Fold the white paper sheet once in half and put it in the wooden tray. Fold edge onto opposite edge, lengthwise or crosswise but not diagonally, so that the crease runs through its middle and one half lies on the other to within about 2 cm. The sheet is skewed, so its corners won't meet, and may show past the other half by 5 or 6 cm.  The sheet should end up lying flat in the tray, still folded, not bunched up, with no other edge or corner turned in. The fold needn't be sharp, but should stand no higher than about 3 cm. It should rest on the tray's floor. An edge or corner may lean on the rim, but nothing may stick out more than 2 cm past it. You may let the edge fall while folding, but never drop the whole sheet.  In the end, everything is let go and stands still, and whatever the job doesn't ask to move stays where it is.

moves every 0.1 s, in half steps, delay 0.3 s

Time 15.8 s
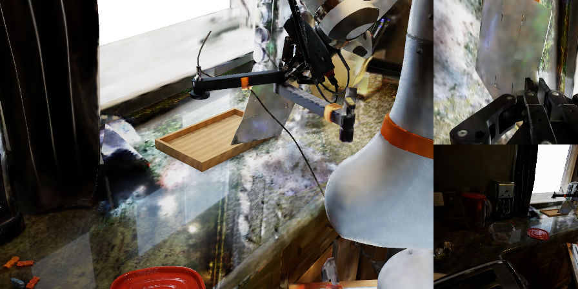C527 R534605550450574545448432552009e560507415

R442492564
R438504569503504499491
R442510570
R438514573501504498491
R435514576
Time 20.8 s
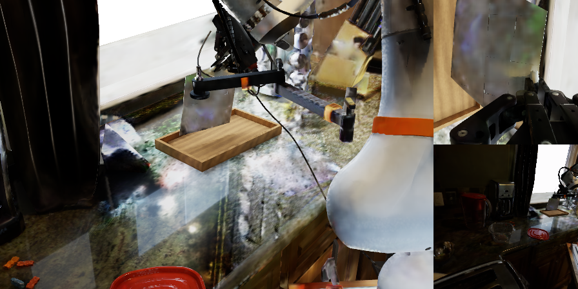C527 R496606575446570546447429546009e553521439

R541544462494500493491
R557538447494500493491
R562540436497498492491
R563542428497498492491
R555546428495496491491
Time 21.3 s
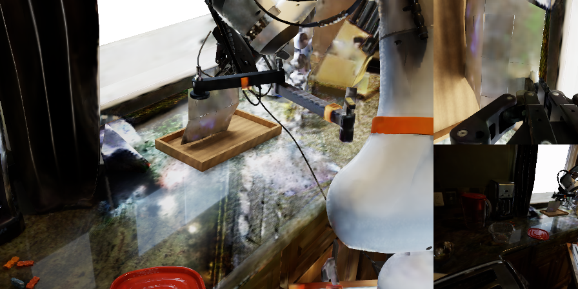C527 R498615574448573544445432549009e553523441

R545550430493496490491
R521554453488496483491
R504558471482496477491
R478554499477498472491
R456550520474500471491
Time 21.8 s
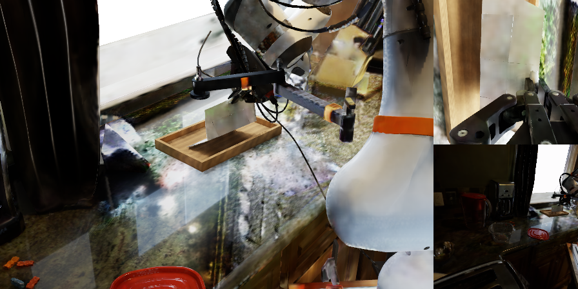C527 R507625567452577541442436551009e555521440

R445546539473500472491
R450544548475500473491
R468534541480500480491
R482536536483500484491
R491536529483500484491
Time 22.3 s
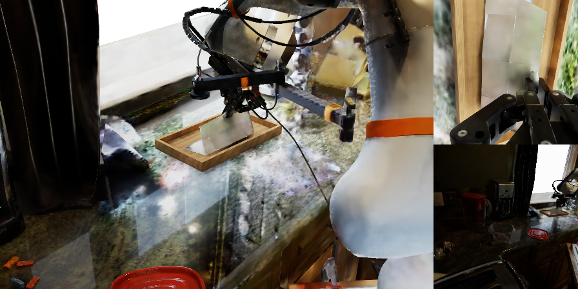C527 R503634567467590529431456558009e547527444

R495534522484500486491
R494526517487500490491
R492522512489500491491
R494518508491498491491
R493518506491498491491
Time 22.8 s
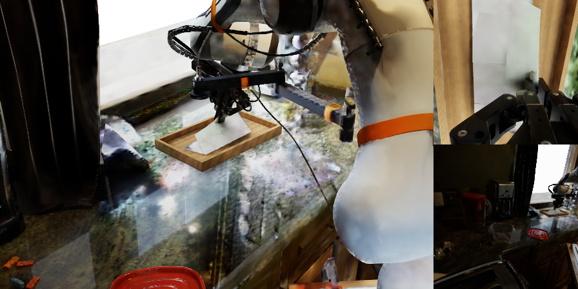C527 R499641572477595521428469562009e540536450

R493518506491498491491
R494518504489500491491
R496518505489500491491
R497512503492500494491
R499508502493498497491
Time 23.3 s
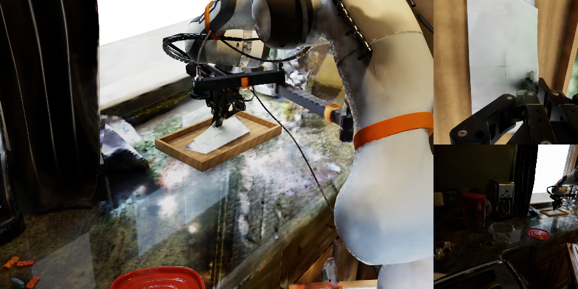C527 R497644574481597517427475563009e538541453

R501504498495498498491
R503500497495498498491
R502498495
R503498493
R503500493
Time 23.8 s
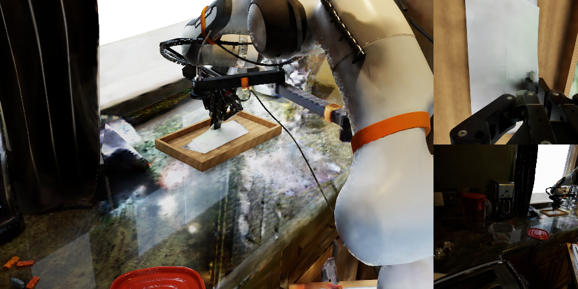C527 R497647575484597515426478564009e537545455

R503500493
R503500493
R503500493
R503500493
R503500493
R502500495
R500500496
hold
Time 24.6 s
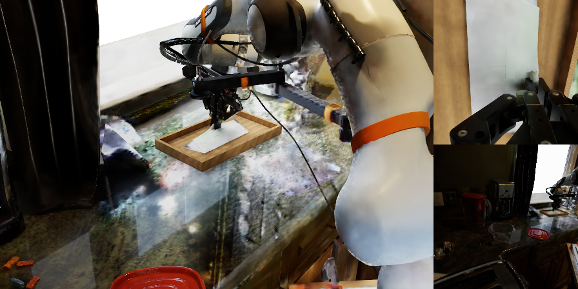C527 R497646575484598514426478564009e537546455

hold
hold
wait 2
R500500500500500500522
R500500500500500500522
R500500500500500500521
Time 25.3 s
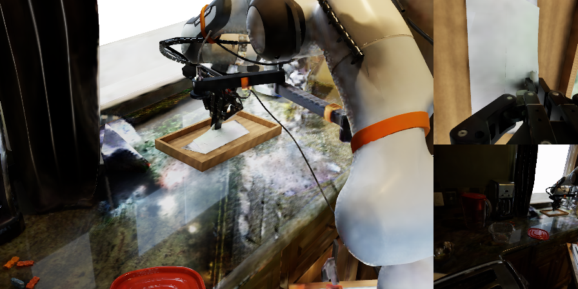C527 R497646574485598513426480564009e536546455

R498500499500500500511
hold
hold
hold
hold
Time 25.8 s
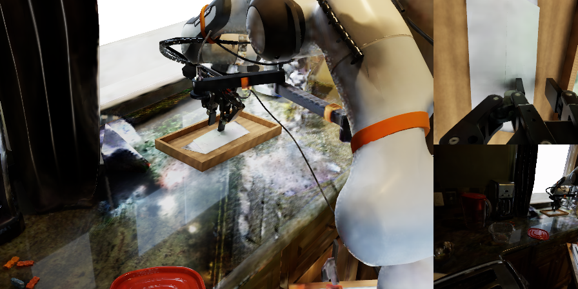C527 R497646574485598513425480564031e536546455

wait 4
R503470497499500502512
R504442495499500502512
R505412489499500502522
R507388479499500502513
R506370463500500500521
R508362449500500500512
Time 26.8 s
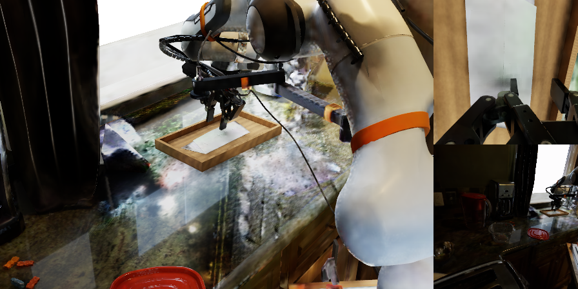C527 R497644575485598513425480563044e536545454

R507362435498502499521
R510364424498502499512
R513368418496502498521
R514370416496500498513
R513410431499500497511
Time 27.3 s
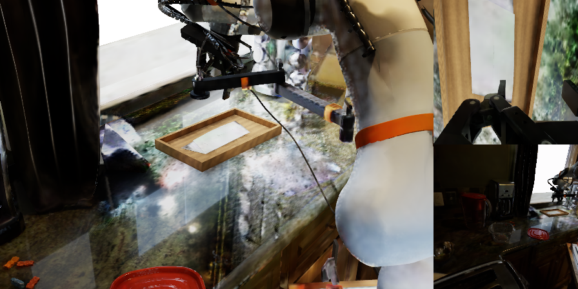C527 R496620572484598514426478563071e539535448

R514452449
R513490462
R513510471
R511512476
R508506482
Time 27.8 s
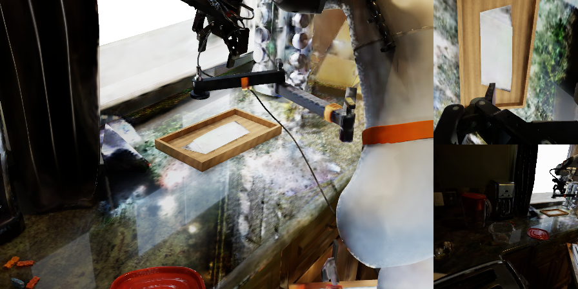C527 R496600565483598514425478563088e541525440

R507500484
R506498487
R506498487
R505500489
R505500489
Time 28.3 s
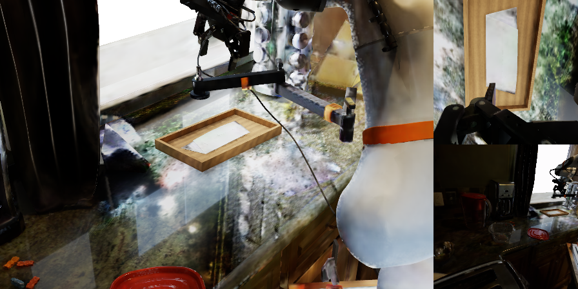C527 R497602563484598512425480563088e541524439

R505500489
R505500489
R505500489
R502500490
R501500492
R500500496
hold
